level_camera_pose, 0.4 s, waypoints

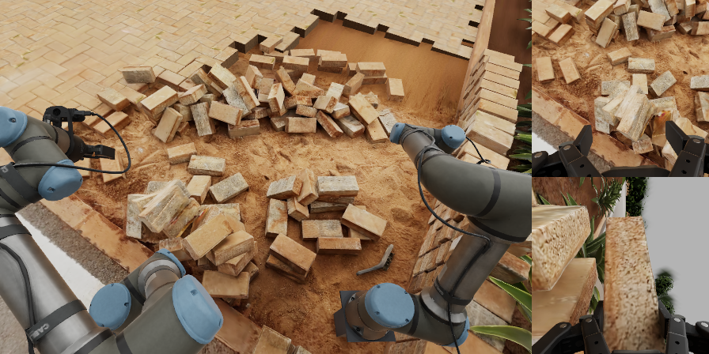R 768 819 411, 50 5 -86, 3 -100 -4, 60. L -488 644 510, 1 87 49, 100 -2 2, 88. Camera 1360, 1 82 57, 100 -1 0
R692705353550505414503400496060 L378661378501587549600498502088

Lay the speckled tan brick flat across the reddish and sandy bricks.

R695710349550505413503400496020
